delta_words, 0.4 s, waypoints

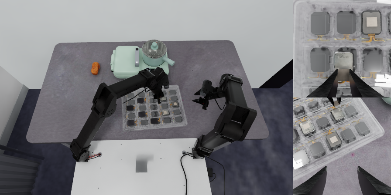R 287 790 433, -57 79 22, 36 0 93, 43. L 102 865 487, 41 91 5, 11 1 -99, 16. Camera 916, 1 88 48, 100 -2 0

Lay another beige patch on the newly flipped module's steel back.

R right 0 tipaway 0 open 1 L right 12 down 13 away 1 tipnear 1 close 6
